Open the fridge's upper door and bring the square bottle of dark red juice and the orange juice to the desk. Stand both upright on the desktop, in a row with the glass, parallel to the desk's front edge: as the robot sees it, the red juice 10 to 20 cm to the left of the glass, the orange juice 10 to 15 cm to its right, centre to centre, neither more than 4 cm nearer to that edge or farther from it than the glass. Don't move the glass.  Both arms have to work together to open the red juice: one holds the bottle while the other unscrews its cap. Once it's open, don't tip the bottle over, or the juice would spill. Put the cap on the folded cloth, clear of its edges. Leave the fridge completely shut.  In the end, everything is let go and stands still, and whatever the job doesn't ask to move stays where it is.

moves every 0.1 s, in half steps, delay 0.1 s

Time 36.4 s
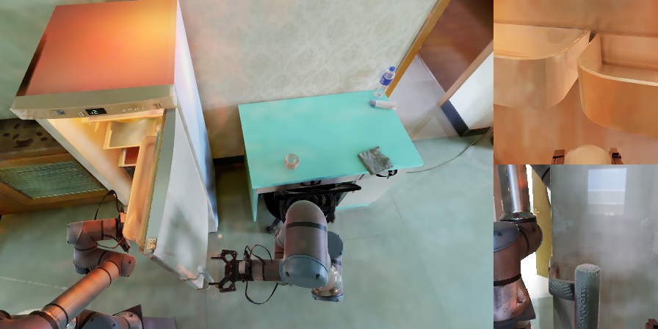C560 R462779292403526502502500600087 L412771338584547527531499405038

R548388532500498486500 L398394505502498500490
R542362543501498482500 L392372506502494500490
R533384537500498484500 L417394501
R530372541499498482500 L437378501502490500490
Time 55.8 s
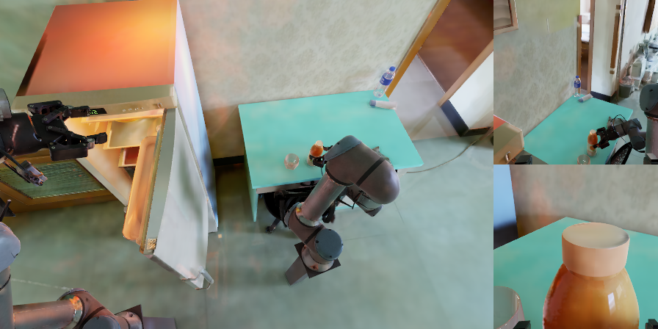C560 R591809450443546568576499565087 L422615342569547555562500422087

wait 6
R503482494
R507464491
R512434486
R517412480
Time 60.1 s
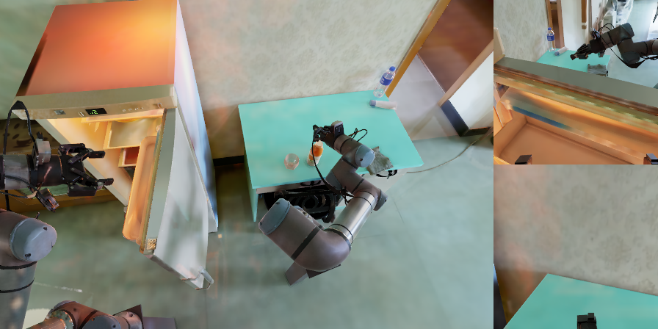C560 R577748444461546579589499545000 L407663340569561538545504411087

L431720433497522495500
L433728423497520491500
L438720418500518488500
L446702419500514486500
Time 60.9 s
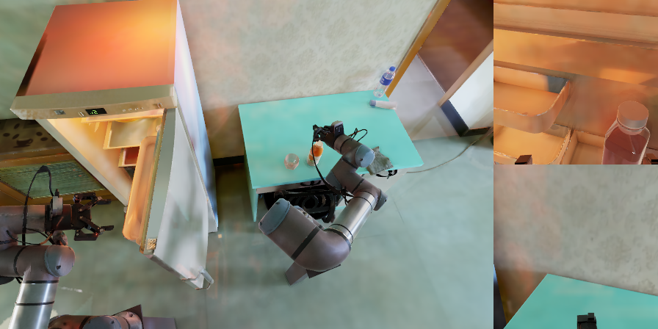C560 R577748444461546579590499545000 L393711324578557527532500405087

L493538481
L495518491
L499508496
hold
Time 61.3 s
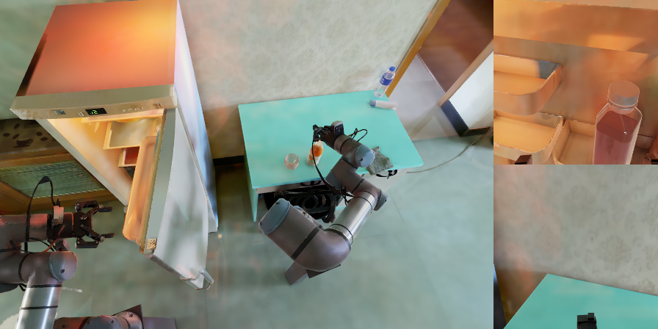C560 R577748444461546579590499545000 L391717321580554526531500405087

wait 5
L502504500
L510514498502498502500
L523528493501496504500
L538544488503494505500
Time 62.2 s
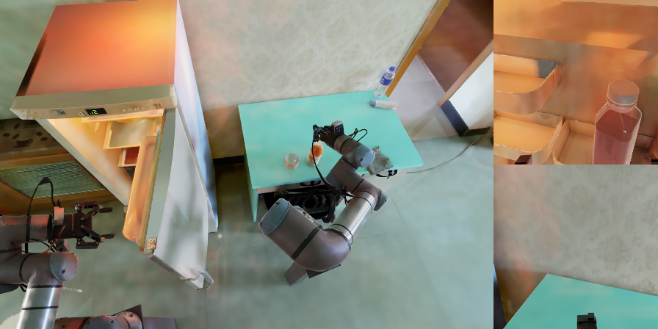C560 R577748444461546579590499545000 L392718320580554526531500405087

L551556483504490503500
L562564477506488499500
L569566472507484495500
L570564468508484489500
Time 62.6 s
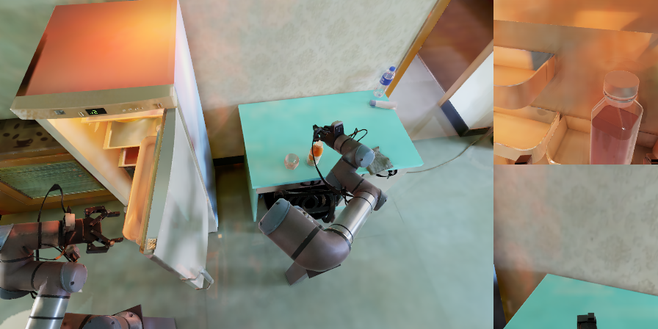C560 R577748444461546579590499545000 L397724319578555530534502406087

L568558464507482483500
L561550461507482479500
L552540461506484475500
L542530464504488474500
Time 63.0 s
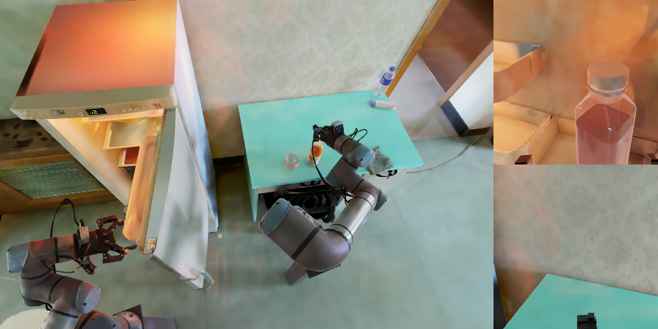C560 R577748444461546579590499545000 L406731315579550537541503409087

L531520472503492478500
L519512481502494486500
L510506487501496492500
L505504495
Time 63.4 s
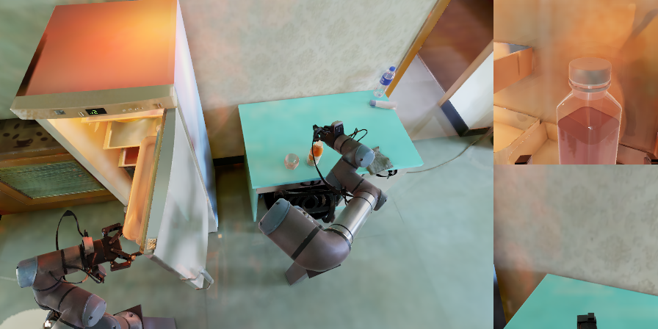C560 R577748444461546579590499545000 L410734311581541541545500411087

hold
hold
hold
hold
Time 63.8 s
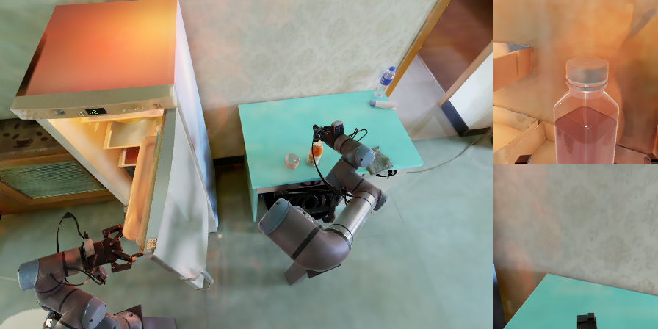C560 R577748444461546579590499545000 L410734310581541542546500411087

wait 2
L516510513
L557530535
L599550554
L611554553
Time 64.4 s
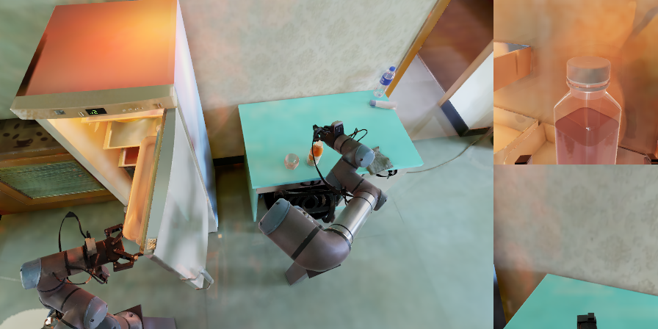C560 R577748444461546579590499545000 L414736313581541542546500411087

L591544540
L561528523
L535516511
L517508505
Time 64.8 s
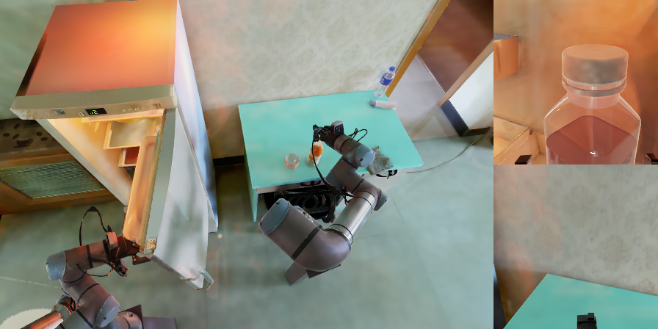C560 R577748444461546579590499545000 L424741317581541542546500411087

L508504503
L504502503
L502502500
hold
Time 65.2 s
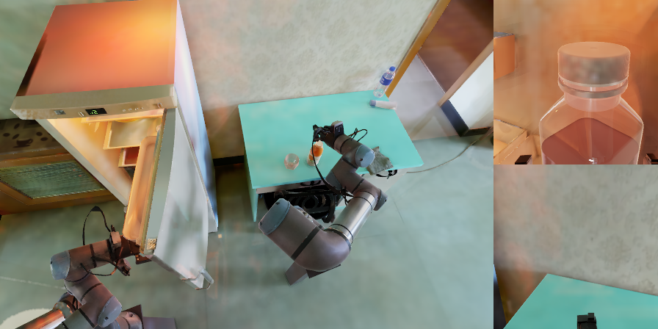C560 R577748444461546579590499545000 L425742318581541542546500411087

hold
hold
L498500500500500500460
L498500500500500500460
L498500500500500500460
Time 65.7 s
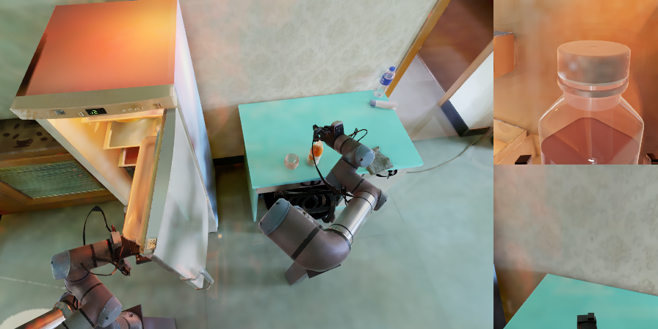C560 R577748444461546579590499545000 L425742318581541542546500411087

hold
L500500500500500500460
L500500500500500500460
L500500500500500500460
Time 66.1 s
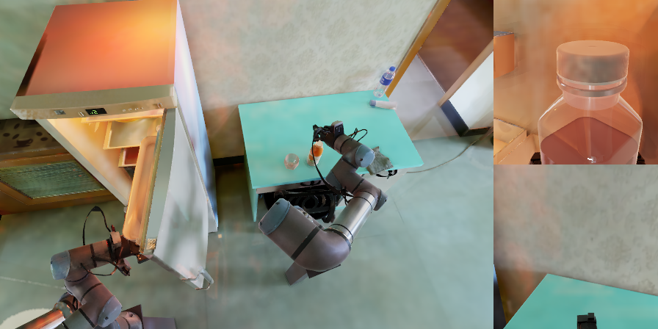C560 R577748444461546579590499545000 L425742318581541542546500411068

L500500500500500500460
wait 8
L500474500
L500450500
L500430500
L500416500
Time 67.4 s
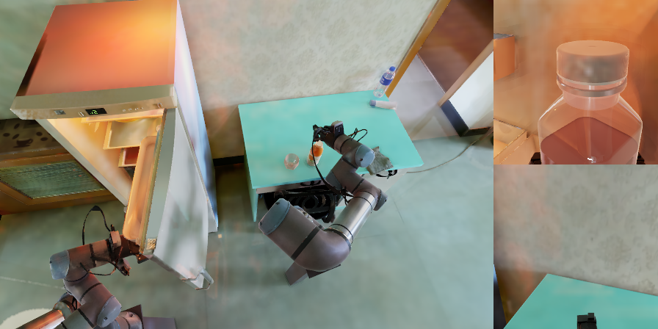C560 R577748444461546579590499545000 L425739318581541542546500411068

L496428499
L492444499
L480462497
L471476494
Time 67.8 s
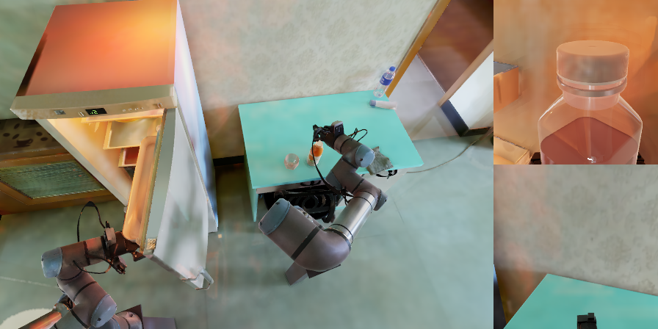C560 R577748444461546579590499545000 L424731318581541542546500411068

L463484492
L457488491
L461490492
L459490492
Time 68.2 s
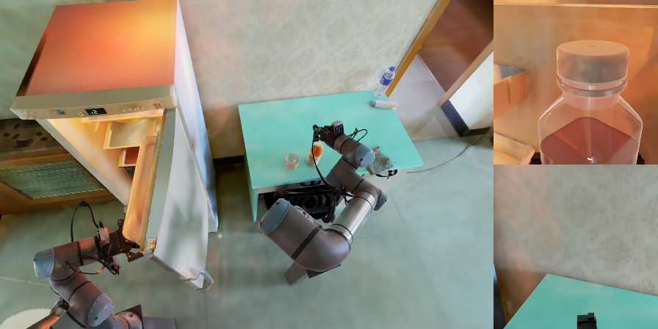C560 R577748444461546579590499545000 L420730317581541542546500411068

L457488491
L455488491
L453488491
L453488491
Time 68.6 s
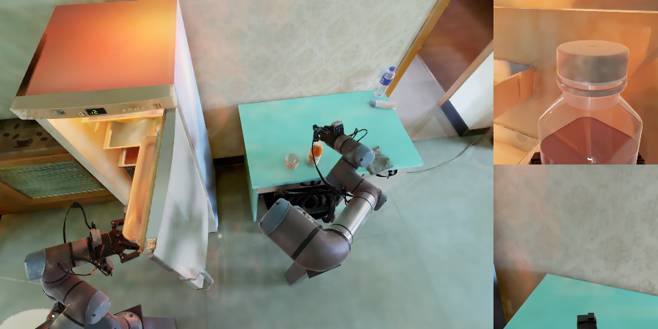C560 R577748444461546579590499545000 L415729316581541542546500411068

L461488492
L457468493
L450448494
L442410497
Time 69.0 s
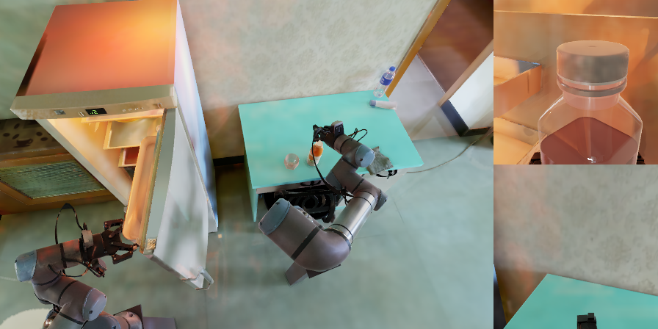C560 R577748444461546579590499545000 L409727315581541542546500411068

L435380500
L446352510
L459334518
L474322524
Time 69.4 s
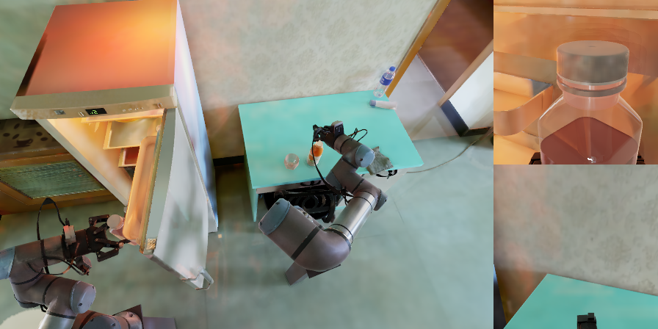C560 R577748444461546579590499545000 L403713315581541542546500411068

L485362522
L490358523
L492354525500502500490
L494340527500504500490
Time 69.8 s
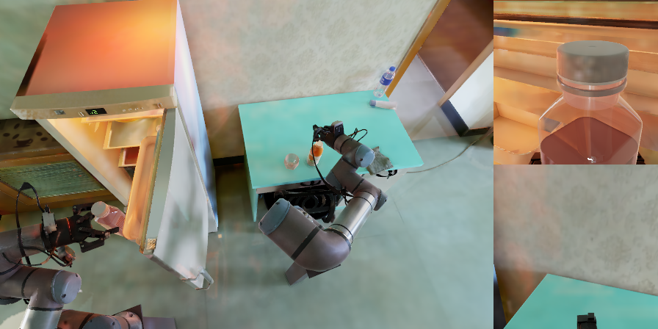C560 R577748444461546579590499545000 L401695318581541542546500411068

L496326528500506500490
L498318528500508500490
L499360522500506500490
L503358523500508500490
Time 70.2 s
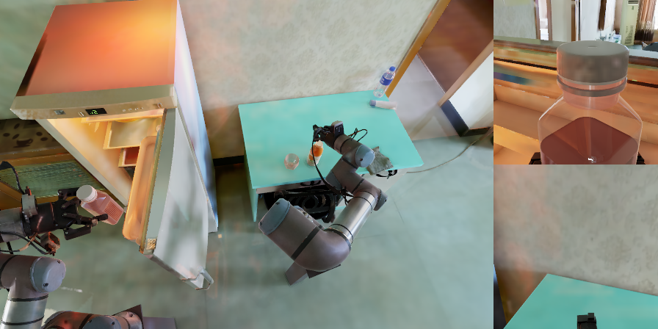C560 R577748444461546579590499545000 L400677321582541540544500410068

L507356523502508498490
L533350523502508498490
L555344525502506498490
L589354524
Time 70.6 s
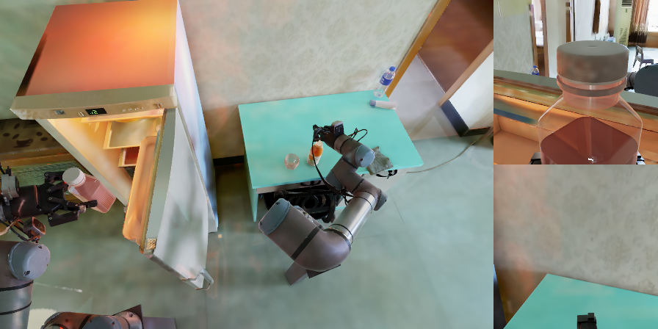C560 R577748444461546579590499545000 L402658325583541537541500409068

L614364523
L632374522
L605406516
L611408515
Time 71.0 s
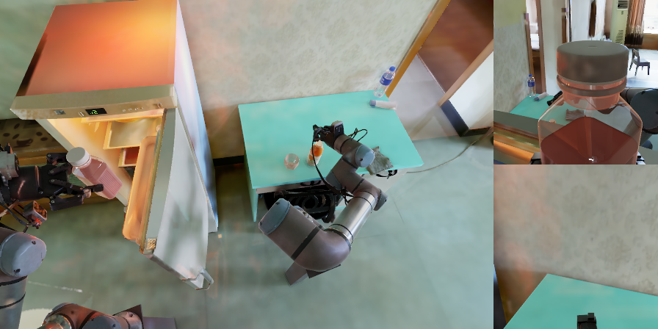C560 R577748444461546579590499545000 L414644327584541536540500408068

L615408515
L627400517
L639392519
L645390518
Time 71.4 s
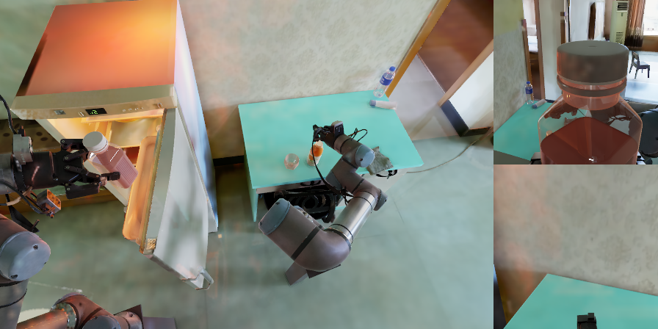C560 R577748444461546579590499545000 L429631330584541537540500408068

L613414513
L578440508
L544466503
L522482501
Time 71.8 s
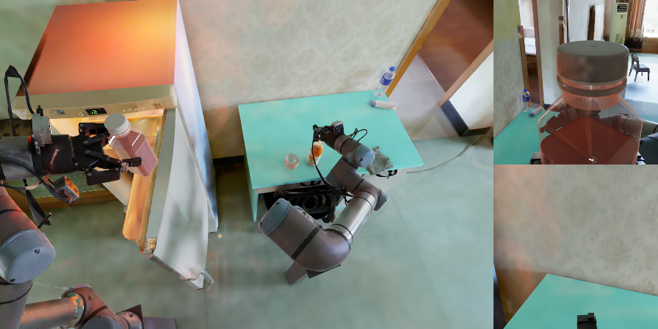C560 R577748444461546579590499545000 L442622331584540537540500408068

L510490500
L504494501
hold
hold
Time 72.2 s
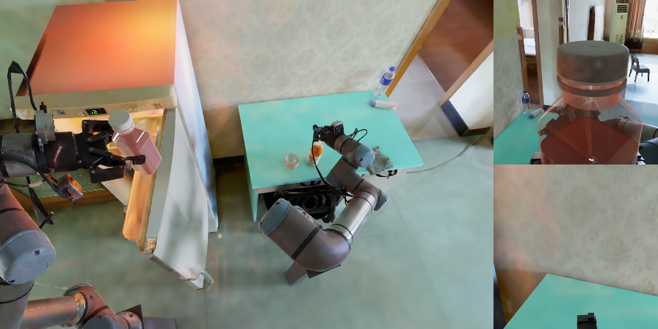C560 R577748444461546579590499545000 L444621331584540537540500408068

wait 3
R494502501
R477508503498494500500
R448518506498490500500
R414532507498482500500
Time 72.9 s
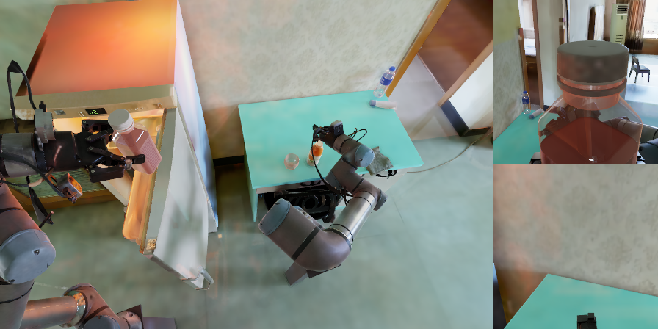C560 R576749444460546579589499546000 L444620332584540537540500408068

R373546507498474500500
R336558501498468500500
R297570489498460500500
R265580472498456498500
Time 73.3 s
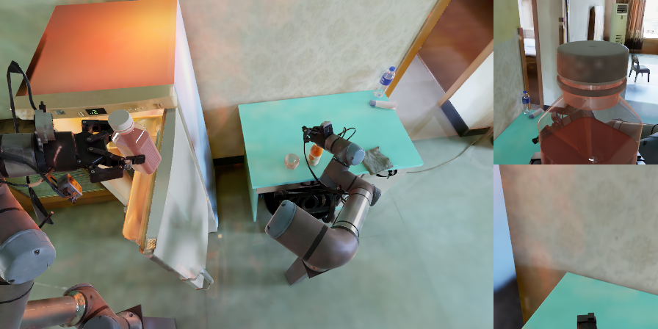C560 R560754445451547574583499555000 L443620332584540537540500408068

R235588449500450498500
R291570452500462498500
R274572429500458500500
R260576401500456500500
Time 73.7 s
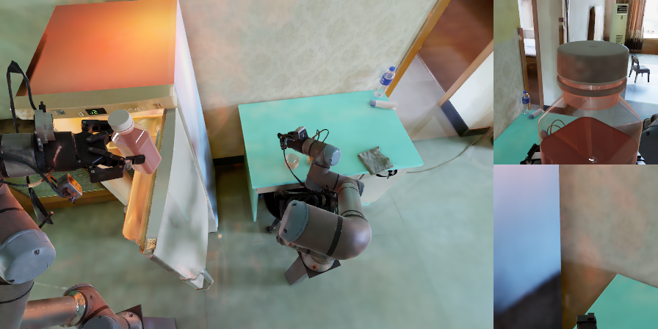C560 R534763441440548565573499568000 L443620332584540537540500408068

R309560414500464500500
R287568383500460500500
R274572348502456502500
R319558371502464502500
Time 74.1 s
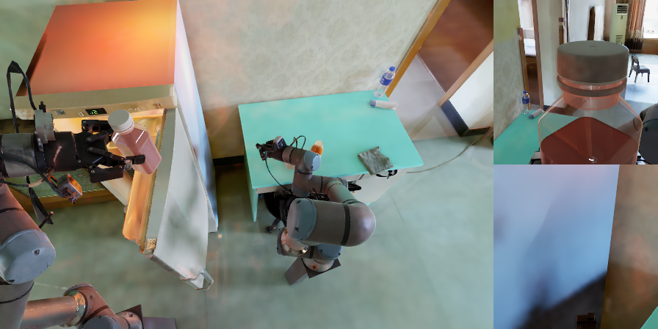C560 R509771430430548554561499580000 L443620332584540537540500408068

R307562335502458502500
R306564302501456504500
R349550337502464502500
R346554305501460504500
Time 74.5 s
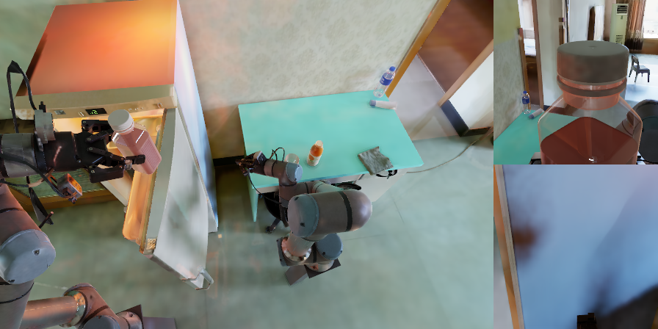C560 R485778411422546541546498589000 L443620332584540537540500408068

R353554281501460504500
R388542321499468504500
R393542300499466506500
R405540287499464506500
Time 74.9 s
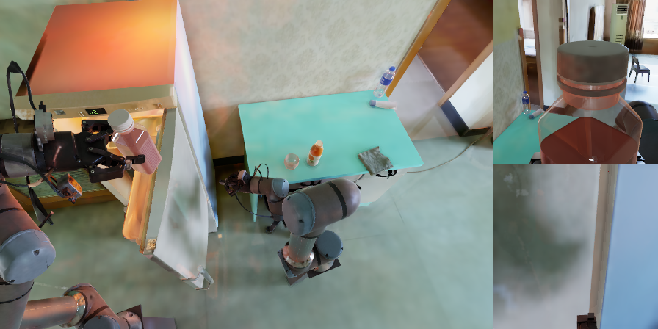C560 R466785385415545527530499595000 L443620332584540537540500408068

R415538275499462506500
R429536275499464506500
R446530294499468506500
R464524327499474506500
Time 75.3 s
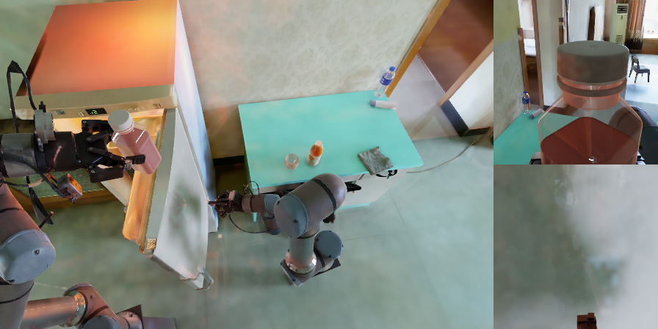C560 R455789359410542514515499599000 L443620332584540537540500408068

R477518371499480504500
R486512417500488502500
R493508452500492502500
R498504475
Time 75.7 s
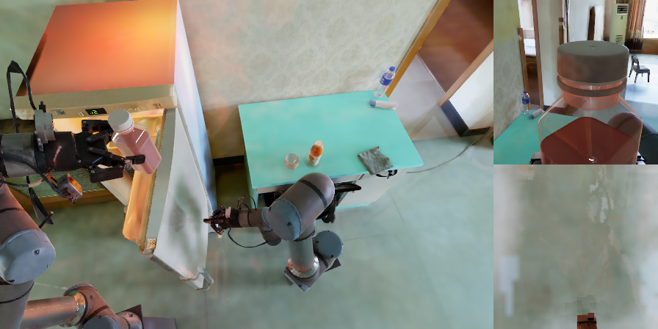C560 R453791345409541507507500600000 L443620332584540537540500408068

R500502490
R499502494
hold
R490502497
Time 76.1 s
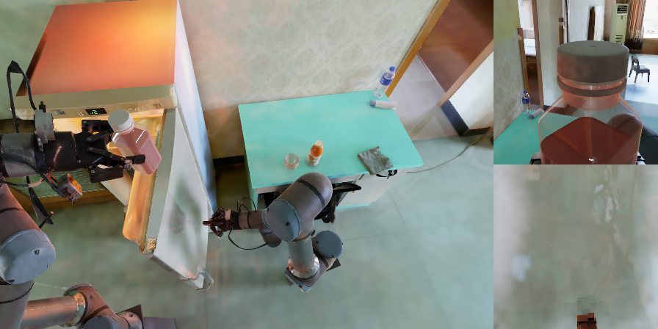C560 R452791343409540506506500600000 L443620332584540537540500408068

R481500495
R476500496
R474500496
R474500496
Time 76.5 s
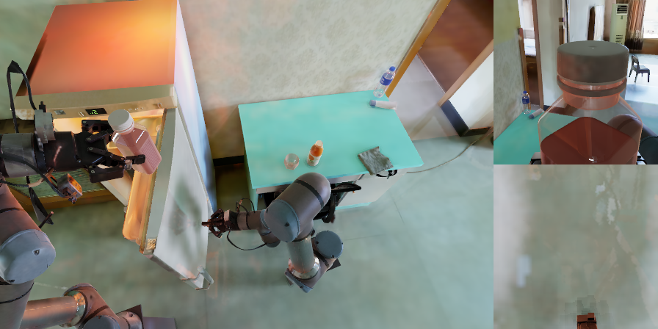C560 R450791342409540505506500600000 L443620332584540537540500408068

R474500496
R472500498500504500500
R470500497
R465500501500508500500
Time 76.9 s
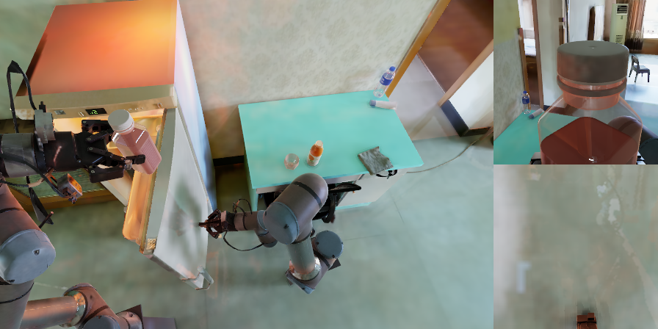C560 R448791342409540506506500600000 L443620332584540537540500408068

R459498504500510500500
R456498508500510500500
R452498509500512500500
R452500509500512500500
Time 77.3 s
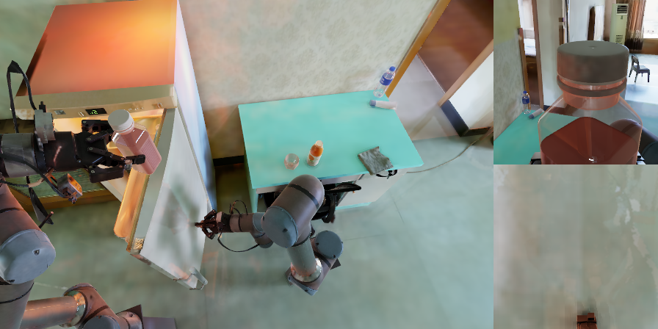C560 R442791342409540509510500599000 L443620332584540537540500408068

R450500509500512500500
R450500509500512500500
R458500508500508500500
R458500508500508500500
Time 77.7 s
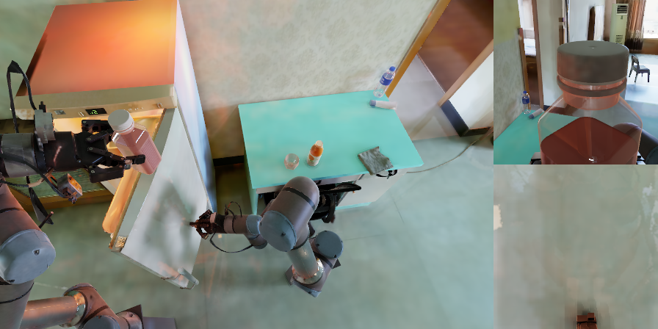C560 R437791343409540513514500599000 L443620332584540537540500408068

R458500508500508500500
R456500509500510498500
R454498509500512498500
R452498511500512500500
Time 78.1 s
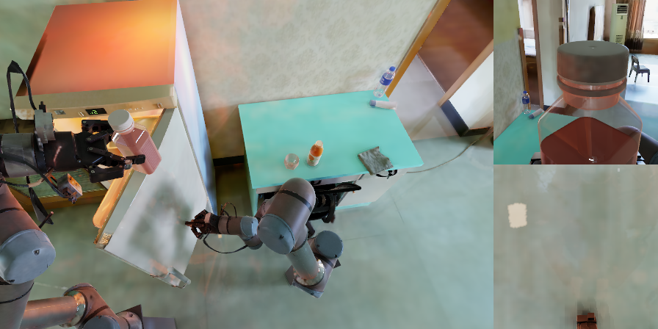C560 R432792343410541516518500598000 L443620332584540537540500408068

R452498511500512500500
R450498511500512500500
R458500508500510500500
R458500508500510500500
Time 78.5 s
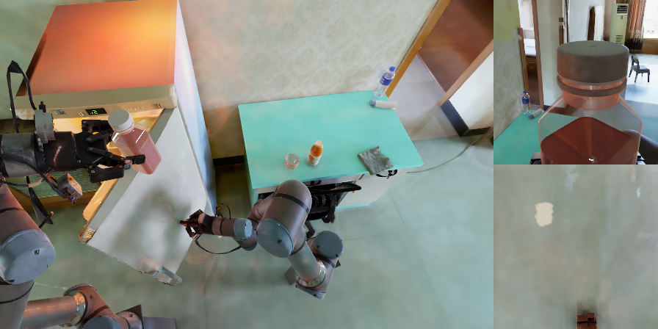C560 R426791344411541521523500597000 L443620332584540537540500408068

R458500508500510500500
R456500509500510500500
R454500509500510500500
R452500509500510500500
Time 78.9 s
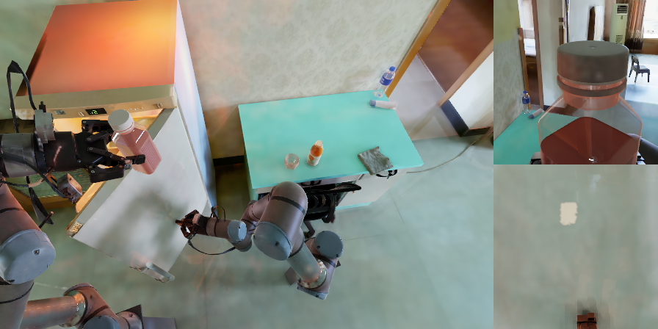C560 R421792345412541524527500596000 L443620332584540537540500408068

R452498509500510500500
R450498509500510500500
R458498508500510500500
R458500508500510500500
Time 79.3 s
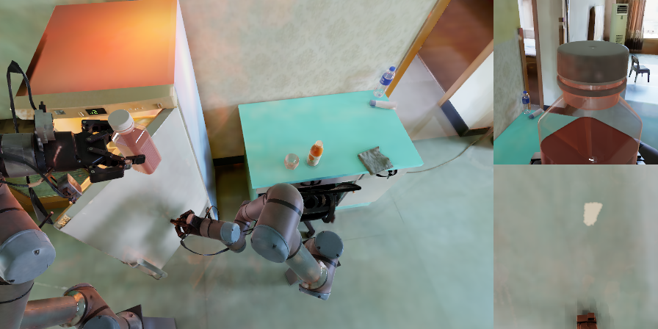C560 R416791346413541527530500595000 L443620332584540537540500408068

R458500510500510500500
R456500509500510500500
R454500509500510500500
R452498509500510500500
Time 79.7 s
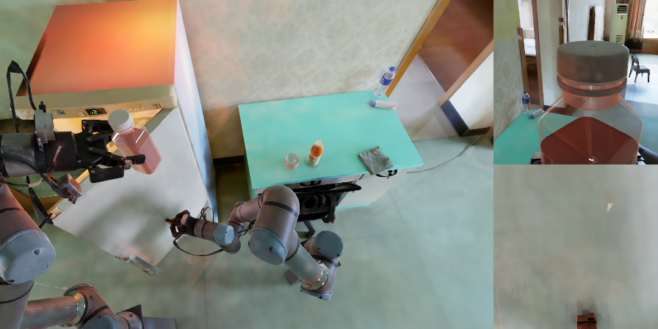C560 R411792347414540531534500594000 L443620332584540537540500408068

R452498509500512498500
R450498511500512498500
R458498508500510498500
R458500508500510500500
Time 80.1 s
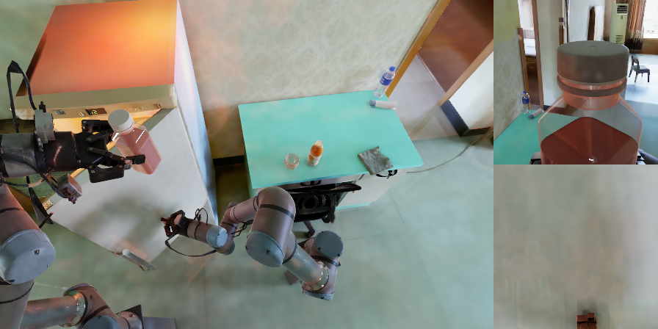C560 R404791348416541535538500592000 L443620332584540537540500408068

R458500508500510500500
R456500509500510500500
R454500509500510500500
R452498511500510500500
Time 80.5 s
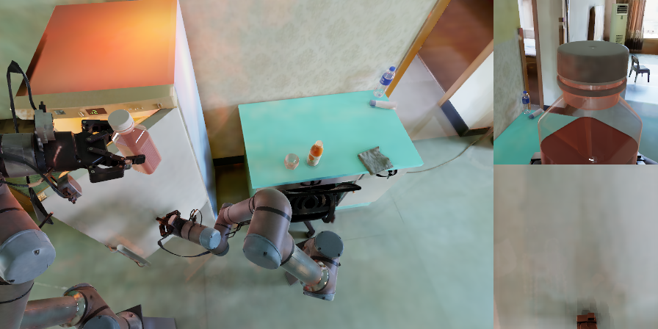C560 R399792348417541538542500591000 L443620332584540537540500408068

R452498511500512500500
R452498511500512500500
R460498508500510500500
R460500508500510500500
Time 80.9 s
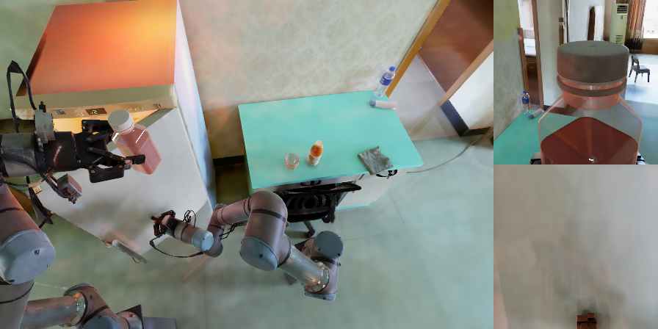C560 R393792349419541542546500589000 L443620332584540537540500408068

R458500508500510500500
R456500509500510500500
R454498509500510500500
R452498509500510500500
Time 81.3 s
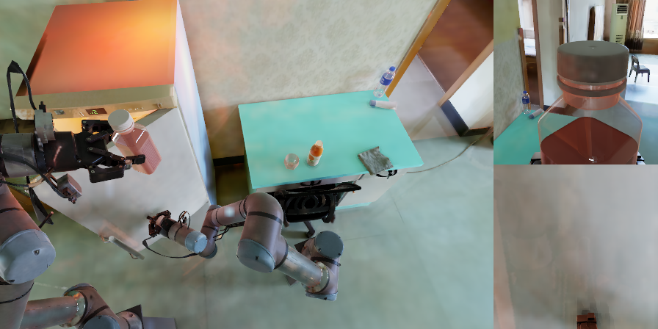C560 R389792350420541545549500587000 L443620332584540537540500408068

R452498509500512500500
R450498509500512500500
R458498508500510500500
R460498508500510500500
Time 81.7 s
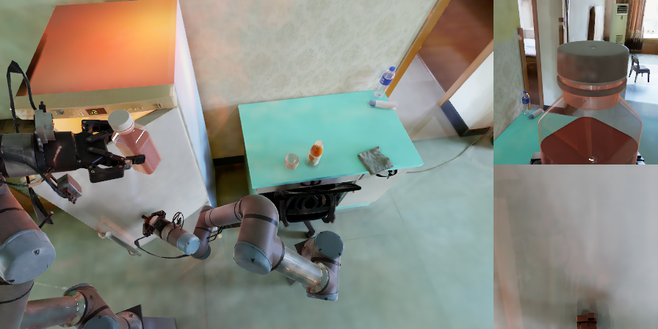C560 R383792351423541549553500585000 L443620332584540537540500408068

R458498508500510498500
R456500509500510498500
R454500509500510498500
R452500509500510500500
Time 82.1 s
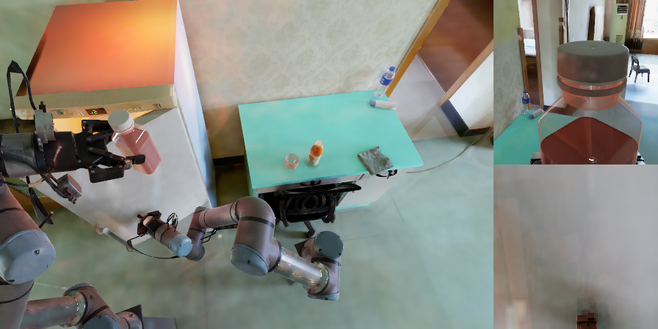C560 R378792351425541551557500582000 L443620332584540537540500408068

R452498509500510500500
R452498511500512500500
R460498508500510500500
R460498510500510500500
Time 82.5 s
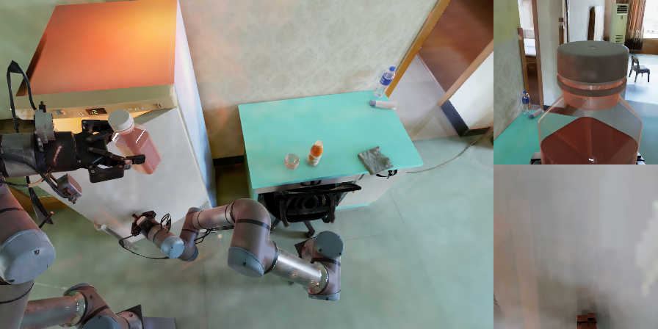C560 R372792352427541555560500580000 L443620332584540537540500408068

R460498512500510500500
R457498514500510500500
R455498513500510500500
R453498515500512500500
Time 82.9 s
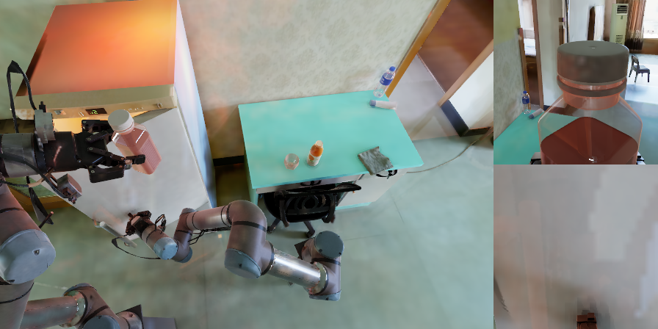C560 R368792353429541557563500578000 L443620332584540537540500408068

R453500513500512500500
R457500514502510500500
R462500521502510500500
R468498527500510500500
